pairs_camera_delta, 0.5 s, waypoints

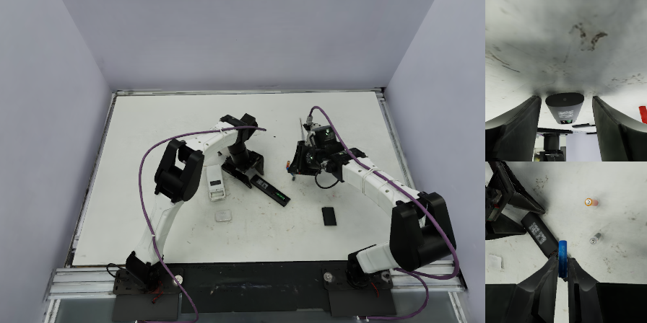R 165 24 973, -41 -3 91, 91 9 41, 9. L 40 59 1065, 22 63 75, 64 -67 37, 62. Camera 950, -2 -52 -85

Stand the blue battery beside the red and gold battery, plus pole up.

R: position x=+21 y=-14 z=+15 rotation rx=-23.0 ry=+7.7 rz=+17.4 grip=-6 | L: position x=+15 y=-7 z=-42 rotation rx=-0.4 ry=-0.9 rz=+0.6 grip=+1
